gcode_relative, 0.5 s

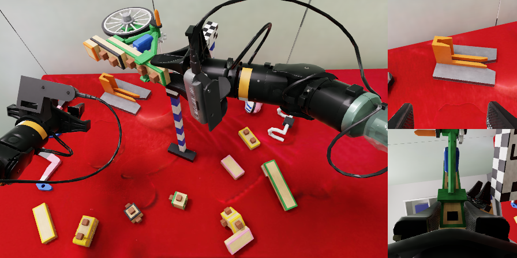R 341 60 354, 35 93 -14, -13 -10 -99, 31. L 383 298 207, 83 -8 -55, -19 -97 -14, 55. Camera 13 -3 693, 52 3 -85, -1 -100 -4

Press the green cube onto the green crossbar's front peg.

T1 G91 G1 X0.0 Y0.0 Z0.0 A0.0 B0.1 C0.1 S0.0
T2 G91 G1 X-32.8 Y-14.6 Z-66.7 A-11.8 B26.9 C19.5 S55.5
